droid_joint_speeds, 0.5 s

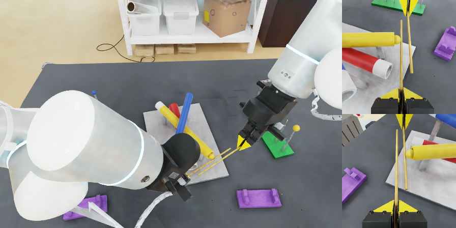R joints 14 -35 1 111 -17 34 -89, 529 -167 66, -27 42 -87, 84 55 1, 3. L joints -17 -46 14 116 59 76 -4, 441 -7 64, 27 -41 -87, -84 -55 0, 4. Camera 183 23 592, 66 -1 -75, -2 -100 -1

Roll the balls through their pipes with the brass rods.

[0.00, 0.00, 0.00, 0.00, -0.02, 0.01, 0.01, 1.00, 0.00, 0.00, 0.00, 0.00, 0.00, 0.00, 0.00, 1.00]
